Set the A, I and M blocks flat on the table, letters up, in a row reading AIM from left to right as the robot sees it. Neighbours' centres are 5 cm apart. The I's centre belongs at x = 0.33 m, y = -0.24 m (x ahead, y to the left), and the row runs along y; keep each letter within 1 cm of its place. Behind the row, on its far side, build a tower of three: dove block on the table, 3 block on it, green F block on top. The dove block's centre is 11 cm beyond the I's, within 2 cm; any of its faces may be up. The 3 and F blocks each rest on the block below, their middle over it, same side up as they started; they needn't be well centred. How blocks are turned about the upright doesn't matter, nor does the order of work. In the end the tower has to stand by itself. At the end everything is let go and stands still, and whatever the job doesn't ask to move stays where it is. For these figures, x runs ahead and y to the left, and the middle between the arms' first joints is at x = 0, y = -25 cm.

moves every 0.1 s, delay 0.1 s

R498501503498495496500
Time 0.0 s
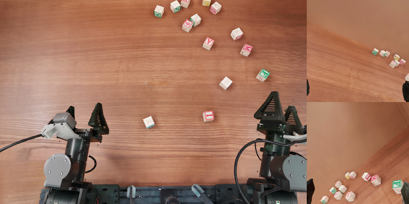C572 R585644296527496596575564482092 L452653295506509599593462498091

R497503507495490493500
R488510522489479485495
R476514535485468478495
R463522547482460473492
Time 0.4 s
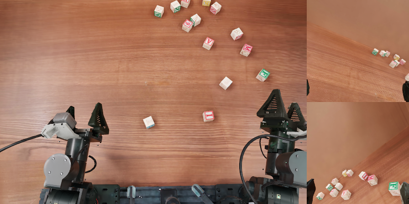C572 R587647300521500598580557482089 L452653295506509599593462498091

R456517552484456471492
R455510556487455470492
R458509558490457470492
R460509560493458470492
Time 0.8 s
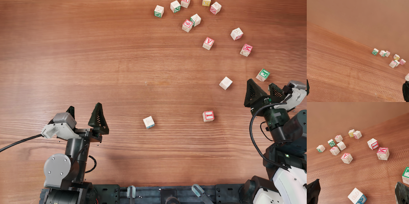C572 R577660317484528595593537505078 L452653295506509599593462498091

R460509562494459471492
R463511563495460471492
R465510564497461472492
R467510565498460472493
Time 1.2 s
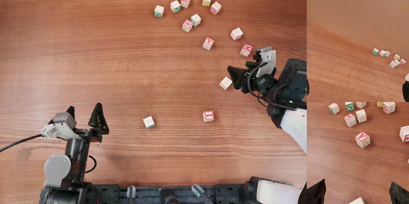C572 R565669336457553573590521538066 L452653295506509599593462498091

R468512565498460473500
R471511563499460474500
R474512560499461475500
R482509548502469479500
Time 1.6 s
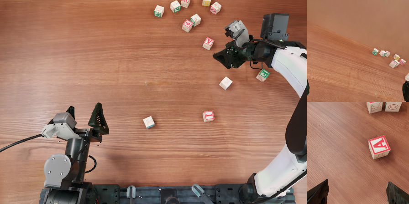C572 R555677354447574541572513568061 L452653295506509599593462498091

R489507538506476484500
R496502522506485490500
R499499514506491494500
R499498508505495497500
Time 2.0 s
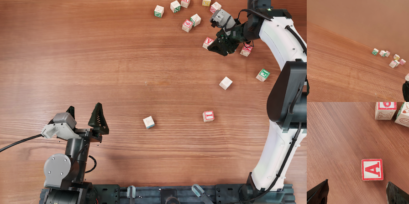C572 R552680363450582529556504583061 L452653295506509599593462498091

R498498506503497498500
R497498506502498499500
R497498506502498499500
R497499504
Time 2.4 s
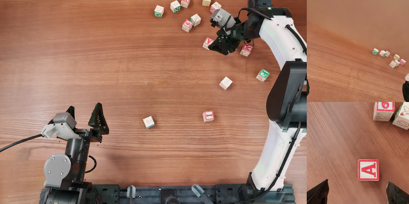C572 R552680364451582530554501584061 L452653295506509599593462498091

R497501502
R498501501
hold
hold
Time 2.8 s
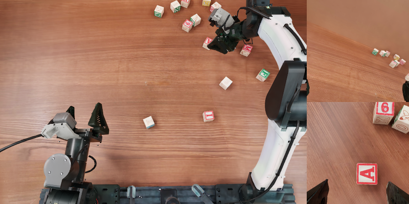C572 R551680365451582530552500585061 L452653295506509599593462498091

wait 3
R496518507
R492536514
R493543514
R495540509
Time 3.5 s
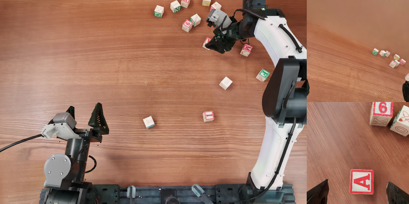C572 R550686368451582530551499586061 L452653295506509599593462498091

R499519507
R501503507
R500495506502501501495
R500495505502501501495
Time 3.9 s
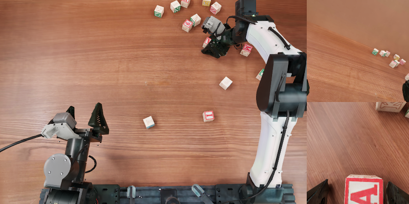C572 R549695369451583528551501586060 L452653295506509599593462498091

R500497503502501501492
R500499503501501501492
R500500500500501501492
R500500499499501501492
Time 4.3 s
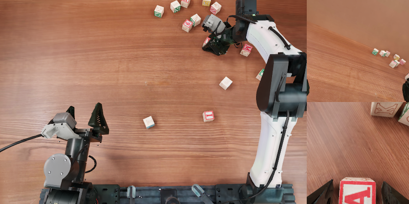C572 R549694370451582530551500586049 L452653295506509599593462498091

R500500499500500501492
R500501499500500501492
R500501499500500500492
R500501498499500500492
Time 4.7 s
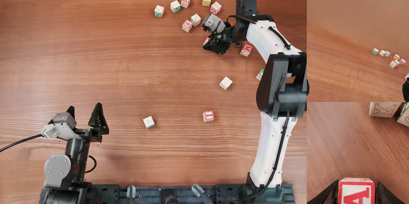C572 R549694370451582530552500585038 L452653295506509599593462498091

R499476500502500500492
R499451501505500500492
R483439489506498501492
R468428479509497501495
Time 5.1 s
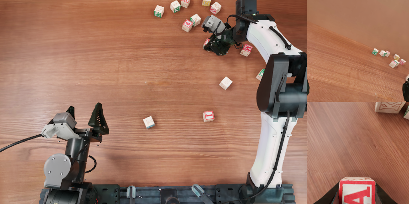C572 R549692368451583527552503585030 L452653295506509599593462498091

R447439461508494501495
R435460448506493501506
R433483440502493500500
R436494437499495499500
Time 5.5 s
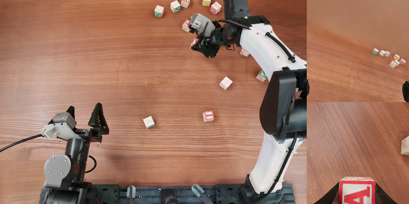C572 R531677356447580529544497590030 L452653295506509599593462498091

R440496439500497499500
R440494441501498500500
R441496442501499500500
R441500443501499500500
